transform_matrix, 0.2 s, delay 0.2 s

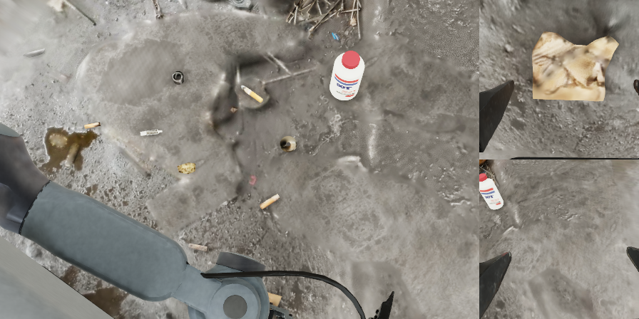R 299 -357 243, 80 11 -59, 14 -99 0, 101. L 174 -159 41, 7 -6 -100, -29 95 -7, 101. Camera 129 -176 1115, 22 15 -96, 56 -83 0
right matrix: 0.580 0.139 0.803 0.299 0.079 -0.990 0.115 -0.357 0.811 -0.003 -0.585 0.243; gripper: 0.101
left matrix: -0.954 -0.293 0.066 0.174 -0.297 0.953 -0.056 -0.159 -0.047 -0.073 -0.996 0.041; gripper: 0.101

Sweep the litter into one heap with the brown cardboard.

right matrix: 0.580 0.139 0.803 0.300 0.080 -0.990 0.113 -0.356 0.811 -0.001 -0.585 0.243
left matrix: -0.957 -0.282 0.071 0.174 -0.286 0.957 -0.047 -0.159 -0.054 -0.065 -0.996 0.032
